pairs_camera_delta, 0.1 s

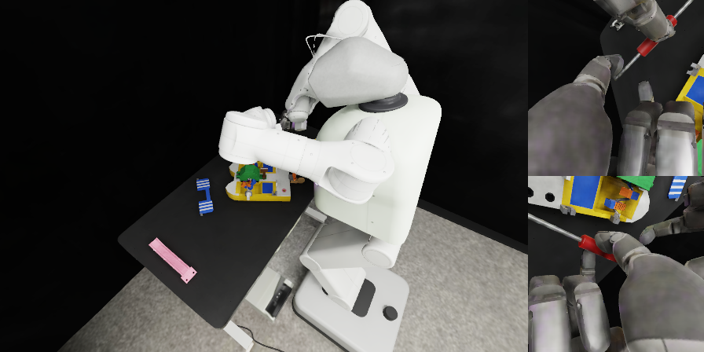R 73 -186 1132, -29 81 52, -30 44 -85, 9, tips -40 -87 193, -40 -103 194, -24 -79 96, -4 -83 91, 16 -88 80. L 19 -195 1103, 55 -24 80, -35 80 48, 32, tips -45 74 197, -45 115 197, -25 76 100, -5 79 94, 14 83 85. Camera 935, 0 -67 -74

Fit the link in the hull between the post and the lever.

R: position x=-3 y=-2 z=-1 rotation rx=-0.5 ry=+1.3 rz=+1.7 grip=-9 thumb thumb_x=+0 thumb_y=+0 thumb_z=+0 index index_x=+0 index_y=+0 index_z=+0 ring ring_x=+0 ring_y=+0 ring_z=+0 little little_x=+0 little_y=+0 little_z=+0 | L: position x=-1 y=-2 z=-1 rotation rx=+0.2 ry=-0.3 rz=+0.5 grip=+1 ring ring_x=+0 ring_y=+0 ring_z=+0
